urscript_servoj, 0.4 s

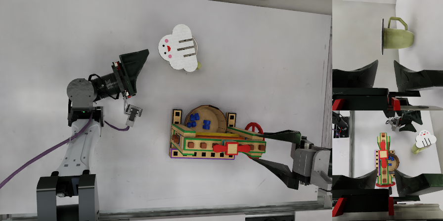R joints 14 99 98 -64 -54 -60, 341 -98 245, 5 84 -54, 100 -5 0, 54. L joints 0 137 76 62 70 88, 557 174 108, 38 -93 -2, -3 1 -100, 48. Camera 449 208 702, -5 -17 -98, 4 -99 16
servoj([0.2445, 1.7338, 1.7169, -1.1100, -0.9343, -1.0552]) # right
rq_move(96) # right
servoj([0.0050, 2.3958, 1.3344, 1.0751, 1.2136, 1.5373]) # left
rq_move(113) # left

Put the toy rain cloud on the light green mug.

servoj([0.2260, 1.7293, 1.7299, -1.1717, -0.9630, -1.0905]) # right
servoj([0.0195, 2.3647, 1.3082, 1.1062, 1.2463, 1.5273]) # left
rq_move(108) # left
